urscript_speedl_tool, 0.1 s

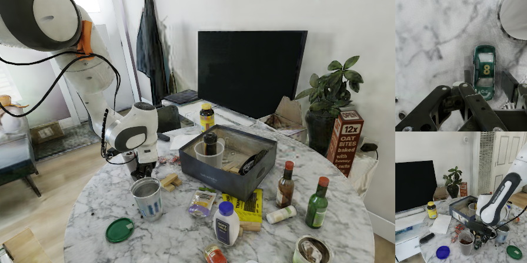R -259 573 688, -20 97 10, 43 0 90, 42. Camera 590, -3 47 88, 100 7 0

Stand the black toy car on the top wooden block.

speedl(in_tool([0.000, 0.000, 0.000, 0.00, -0.04, 0.01]), a=5)
rq_move(249)
